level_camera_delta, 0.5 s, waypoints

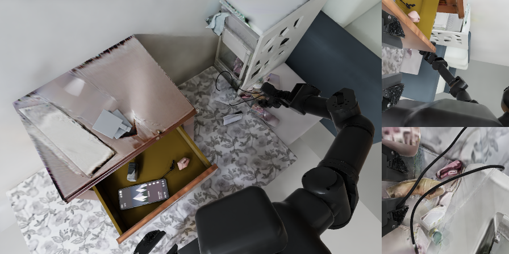R 414 1143 575, -21 86 47, 51 -31 80, 24. L -65 709 -100, 68 14 72, 73 -17 -66, 40. Camera 1167, 0 94 33, 100 0 0

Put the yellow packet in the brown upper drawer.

R509436467498500501476 L500500500500500500501
